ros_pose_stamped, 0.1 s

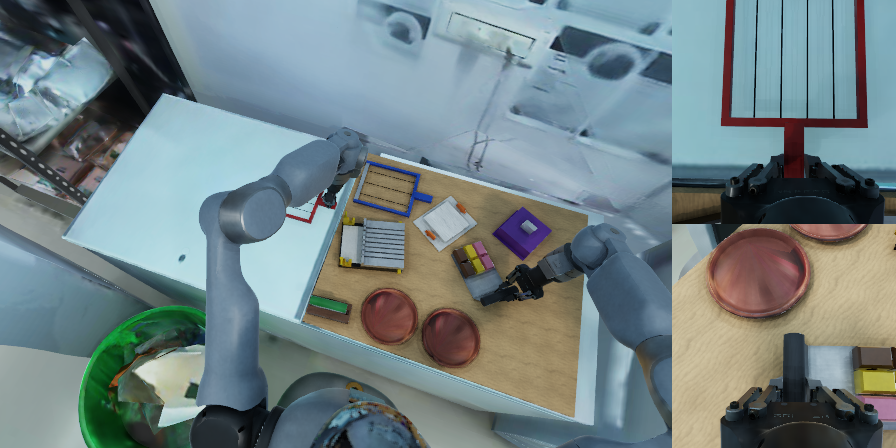R 479 -289 64, -24 30 -92, 78 63 0, 24. L 607 251 40, -1 12 -99, 100 1 0, 22. Camera 104 57 1068, 39 14 -91, 33 -95 0
right_pose: {position: {x: 0.4788, y: -0.2893, z: 0.0645}, orientation: {x: -0.422, y: -0.885, z: -0.084, w: 0.178}}
right_gripper: {position: 0.0239}
left_pose: {position: {x: 0.6065, y: 0.2511, z: 0.0404}, orientation: {x: -0.703, y: -0.709, z: -0.041, w: 0.044}}
left_gripper: {position: 0.0220}

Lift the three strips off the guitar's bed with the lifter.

right_pose: {position: {x: 0.4789, y: -0.2895, z: 0.0645}, orientation: {x: -0.422, y: -0.885, z: -0.085, w: 0.178}}
right_gripper: {position: 0.0000}
left_pose: {position: {x: 0.6095, y: 0.2573, z: 0.0240}, orientation: {x: -0.702, y: -0.708, z: -0.052, w: 0.048}}
left_gripper: {position: 0.0000}
